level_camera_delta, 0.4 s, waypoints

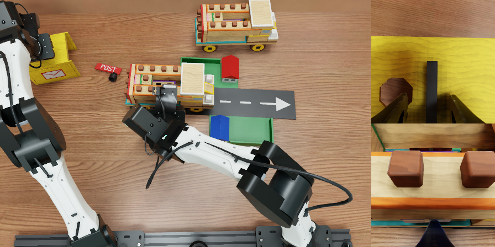R -46 813 345, 3 64 76, 100 0 -4, 0. L -419 798 517, -11 87 48, 97 0 23, 39. Camera 908, 1 94 34, 100 -1 0

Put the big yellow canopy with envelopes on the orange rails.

R500499499499500500500 L503501505501500501501
